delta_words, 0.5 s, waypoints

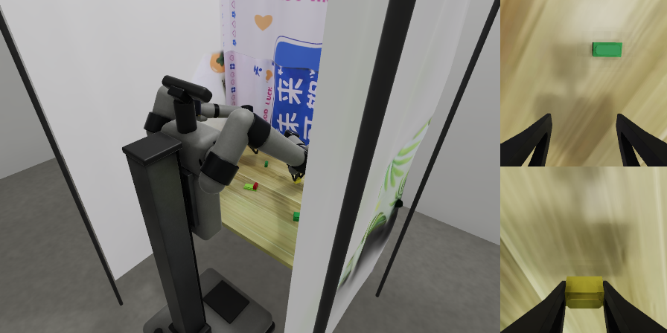R 222 848 1144, -2 100 0, 85 2 53, 30. L 36 828 1374, 17 98 -2, -18 1 -98, 55. Camera 912, 0 56 83, 100 0 0

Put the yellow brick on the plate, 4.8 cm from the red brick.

R left 195 up 21 away 5 tipnear 2 ccw 32 tipleft 4 close 5 L right 0 open 1
